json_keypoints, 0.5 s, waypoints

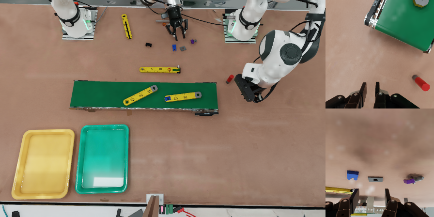R 81 128 48, 73 30 -61, -38 93 0, 48. L 499 428 162, -1 0 -100, -91 -41 1, 20. Camera 865 19 1036, -32 1 -95, -1 100 1
{"right": {"points": [-7.0, 92.3, 121.8, 93.6, 96.3, 48.2, 67.9, 159.5, 48.1]}, "left": {"points": [499.4, 428.5, 282.4, 480.7, 419.9, 162.5, 516.9, 436.3, 162.3]}}

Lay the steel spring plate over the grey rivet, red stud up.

{"right": {"points": [-3.1, 97.9, 111.6, 97.9, 102.3, 38.4, 71.5, 165.5, 37.9]}, "left": {"points": [498.2, 427.7, 282.7, 480.0, 419.4, 162.7, 516.3, 436.3, 162.8]}}
